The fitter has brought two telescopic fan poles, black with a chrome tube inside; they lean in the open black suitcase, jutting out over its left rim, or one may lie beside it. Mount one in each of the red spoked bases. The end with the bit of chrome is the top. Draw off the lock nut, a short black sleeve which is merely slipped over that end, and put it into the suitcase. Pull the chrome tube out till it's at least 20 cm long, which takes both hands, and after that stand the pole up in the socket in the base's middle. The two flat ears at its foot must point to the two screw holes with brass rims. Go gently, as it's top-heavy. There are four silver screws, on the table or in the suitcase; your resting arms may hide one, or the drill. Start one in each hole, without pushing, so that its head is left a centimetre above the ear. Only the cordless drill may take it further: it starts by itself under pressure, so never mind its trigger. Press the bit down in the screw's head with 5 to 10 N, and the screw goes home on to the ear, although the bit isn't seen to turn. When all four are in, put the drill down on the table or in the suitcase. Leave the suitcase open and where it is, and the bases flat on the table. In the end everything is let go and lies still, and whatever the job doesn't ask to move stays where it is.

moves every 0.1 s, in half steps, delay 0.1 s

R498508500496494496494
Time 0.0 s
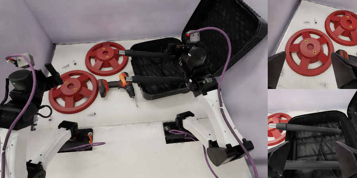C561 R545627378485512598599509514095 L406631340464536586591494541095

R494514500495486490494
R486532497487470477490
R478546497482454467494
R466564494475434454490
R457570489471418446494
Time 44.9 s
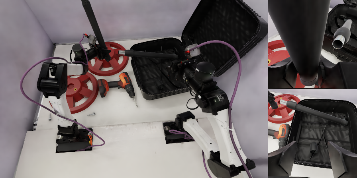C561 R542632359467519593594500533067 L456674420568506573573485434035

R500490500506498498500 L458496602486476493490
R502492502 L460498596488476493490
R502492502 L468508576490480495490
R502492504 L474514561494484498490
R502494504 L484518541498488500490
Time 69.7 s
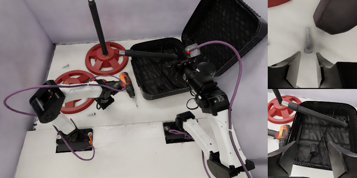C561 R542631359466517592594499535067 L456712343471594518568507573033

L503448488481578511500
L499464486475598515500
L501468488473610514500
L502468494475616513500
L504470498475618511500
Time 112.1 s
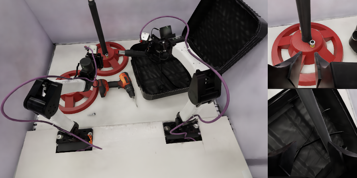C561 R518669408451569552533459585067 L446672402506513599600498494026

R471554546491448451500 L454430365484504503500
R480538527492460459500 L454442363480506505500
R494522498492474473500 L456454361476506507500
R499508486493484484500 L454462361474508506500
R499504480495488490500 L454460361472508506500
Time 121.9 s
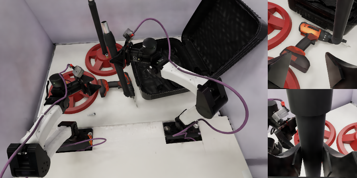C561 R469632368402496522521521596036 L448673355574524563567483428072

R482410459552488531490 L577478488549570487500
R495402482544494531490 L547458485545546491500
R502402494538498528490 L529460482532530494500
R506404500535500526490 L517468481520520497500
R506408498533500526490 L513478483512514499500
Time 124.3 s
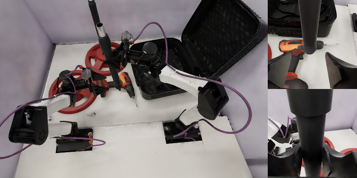C561 R466621358403478510511498599036 L458674354593509535536495407072

R500508502
R500506504
R500506504
R500506502 L506500502502496498500
R500506502 L510500503502490496500
R500506502 L524500501504478494493
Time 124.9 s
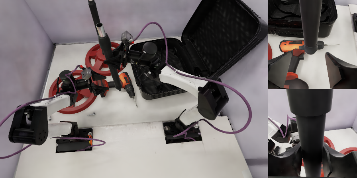C561 R466622359403479511511498599036 L458674354593508536537497407072

R498506500 L532506502502466492493
R498506500 L542512504499458490491
R498506500 L543510517499450490500
R500504502 L538508534499452490493
L528508542498456492500
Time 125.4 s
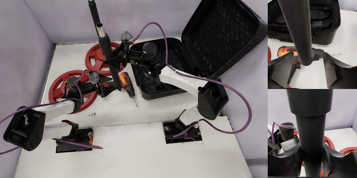C561 R466622359403479511511499599036 L470674352588504548548500412062

L515510545496462492500
L512508541496472494500
L510496535500482494500
L510488531502488492500
L512484527502492492500
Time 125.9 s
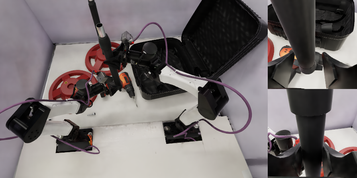C561 R466622359403479511511499599036 L475677357579506561561498421058

L515486519502494492500
L515488517502496494500
L515488517502498494500
L511490515500498494500
L507492510500498494500
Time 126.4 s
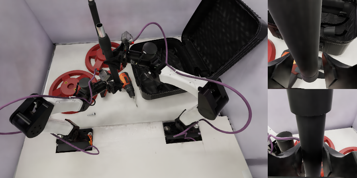C561 R466622359403479511511499599036 L478676360578505562563499422058

L504492504
L502494504
L502494504
L502494504
L502494502
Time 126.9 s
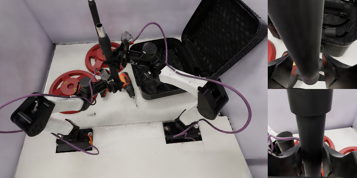C561 R466622359403479511511499599036 L479675361578504563563498422058

L500494502
L500496500
hold
hold
hold
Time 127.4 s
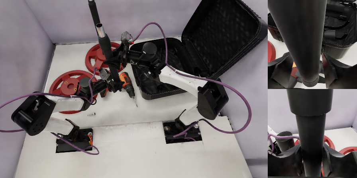C561 R466622359403479511511499599036 L479674361578502563563497422058

L500504500
L500504500
L500504500
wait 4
L500502500500500502460
L500504500500500502460
L500504500500500502460
L498502502502500502466
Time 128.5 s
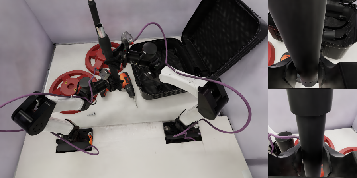C561 R466622359403479511511498599036 L479674361578502563563496423035

L498502500502500502466
L498502500502500502466
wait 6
R500500500500500500526
R500500500500500500526
R500500500500500500526
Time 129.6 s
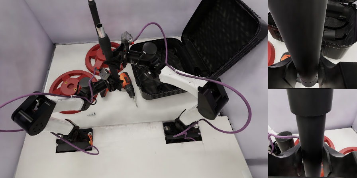C561 R466622359403479511511498599036 L479674361577502563563496423035

R500512500496500496500 L502486500
R498524502492500492500 L504466500507500488490
R498526502493500490500 L504458502509500486490
R498526502493500490500 L504458502509500486490
R500514502494500494513 L504460502511500487490
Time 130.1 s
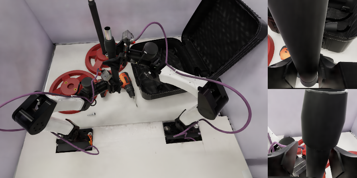C561 R466620358404476510511497599061 L478680361577510563564497423035

R500498500498500498513 L504462502511500489490
R502468498502502504517 L502468502509500490490
R502442496503502510508 L500478500506500494490
R506414496505504516506 L500488500
R508398494507504520500 L500494500
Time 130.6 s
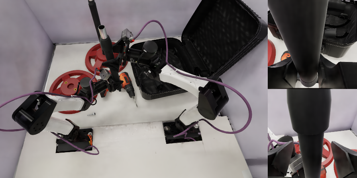C561 R466617359404476511512498599081 L479676361577503564564497423035

R508400494505504518500
R506410492503504518500
R502436494501502512500 L500504500
R500458494500502508500 L500504500
R496480494 L500504500
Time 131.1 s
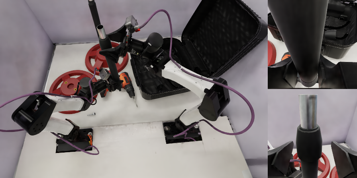C561 R469600358407464512515494599081 L479675361577502564564497423035

R494494494
R494500494
R494500492 L500504500
R494500492
R494498492
R494498494
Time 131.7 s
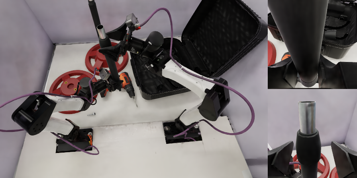C561 R469598359408463513516495599081 L479675361577502564564497423035

R496498496
hold
hold
hold
hold
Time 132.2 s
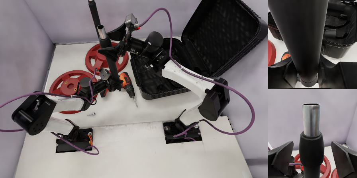C561 R468598358408463513516495599081 L479675361577503564564497423035

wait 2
R498504500
R494504500
R490506499
R488508501
R488508503500500502500
R488510505
R490510507
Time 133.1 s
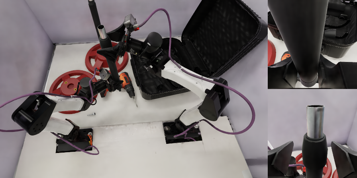C561 R467598357408463512515496599081 L479675361577503564564497423035

R492510508
R494510508502500500460
R494508508502500500460
R494510506502500500460
R496508502500500498460
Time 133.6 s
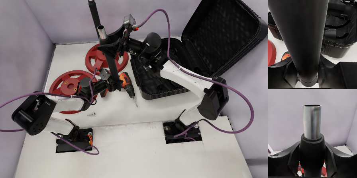C561 R467598357408462513516496599046 L479675361577503564564497423035

R498508500500500498460
R498508500500498498460
R498508500
R498508500
R498508500
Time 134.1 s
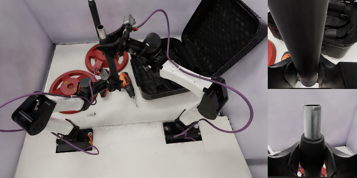C561 R466598358409461513516495599046 L479675361577503564564497423035

R498508500
R498508500
R498508500
R500508500
R500508500
R500508500
R500508500
R500508500
R500506500
R500506500
R498506500
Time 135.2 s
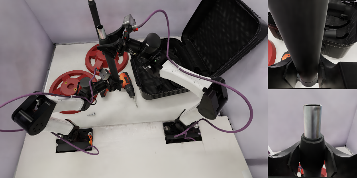C561 R466598358409461513516495599046 L479675361577503564564497423035

R498506500
R498506500
R498506500
R500506500
R500506502
R500506502
R498506502
R498506502
R498506502
R498506502
R498506502
R498494500
R498482500
R498454500
R498424498
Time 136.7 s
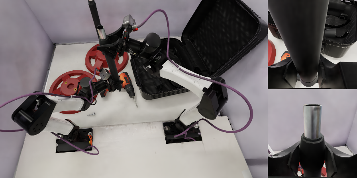C561 R466598358408463512515496599046 L479676361577504564564497423035

R500386496 L500496500
R506352494506506508490
R511342491507506512490
R513346489507508512490
R512372497503510510490
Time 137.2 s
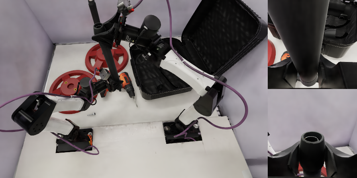C561 R464583357406467510512497599046 L479675361577503564564497423035

R512390503502510508490
R526414528492520502490
R543428551482528495490
R570460580469540484490
R590488601461548476490
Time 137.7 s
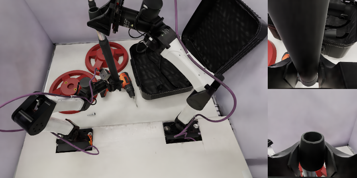C561 R465571360405472515515502599046 L479675361577503564564498423035

R602544604454550467490
R601586592452548461490
R594624570454540457490
R589632553462534458490
R586634541470528458490
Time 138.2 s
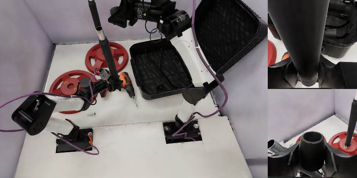C561 R478586380409506541541525588046 L479675361577503564564498423035

R586630531478526461490
R589610525488526463490
R589598525494526466490
R588590535498528464490
R587594547496528462490
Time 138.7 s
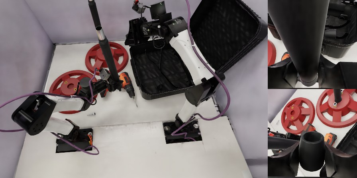C561 R489620387421544543559534573046 L479675361577503563564498423035

R585600555494530458490
R585610561493528455490
R582628565487526453490
R582640565483526451490
R585638563483524453490
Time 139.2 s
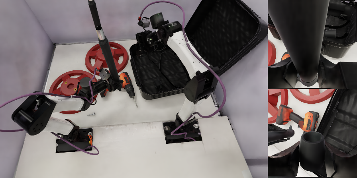C561 R503651394445573541578527556046 L479675361577503563564497423035

R583634561485522453490
R585630561487520455490
R584632565487520453490
R580628565489520455490
R576624564492518457490
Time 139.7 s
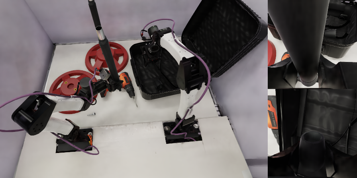C561 R516684402473593525590515541046 L479675361577503563564497423035

R561604562500514466490
R548586563508512472490
R529562562515508483490
R517548561519506489490
R509528557522504493490
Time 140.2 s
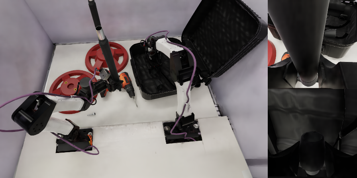C561 R525708405491599513594504534046 L479675361577503563564497423035

R507514554522504495490
R507500550522502495490
R507492548522502495490
R507490545520502495490
R508490543518504495490
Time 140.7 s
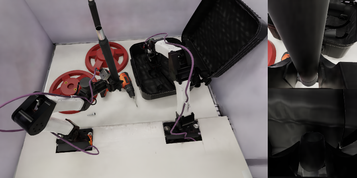C561 R525713407492599514594503534046 L479675361577503563564497423035

R508488541518504495490
R508488541518504495490
R506488536516502497490
R504488530514502499490
R503488522510502501490
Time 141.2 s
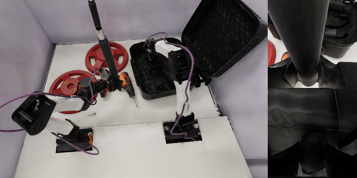C561 R525713410494598519594500534046 L479675361577503563564497423035

R499488514506500500490
R498488508
R496490504
R496494500
R498496496
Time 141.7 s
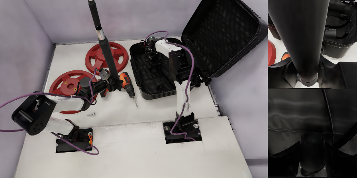C561 R526712413494597523594498533046 L479675361577503563564497423035

R498498494
R498498494
R498498494
R498498496
R498498496
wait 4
